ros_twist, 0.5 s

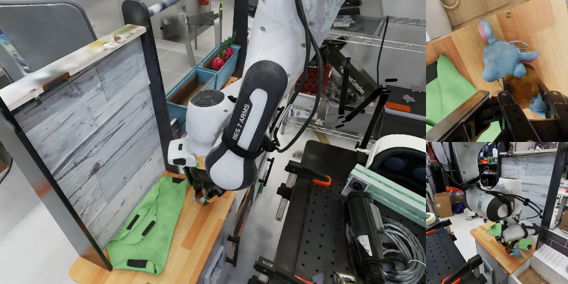R 569 -35 35, 6 0 -100, -95 30 -5, 32. Camera 334 379 679, 33 -67 -67, -90 -44 0

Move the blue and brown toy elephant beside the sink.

twist: {linear: {x: 0.001, y: 0.000, z: -0.027}, angular: {x: 0.00, y: 0.00, z: 0.00}}
gripper: {position: 0.000}
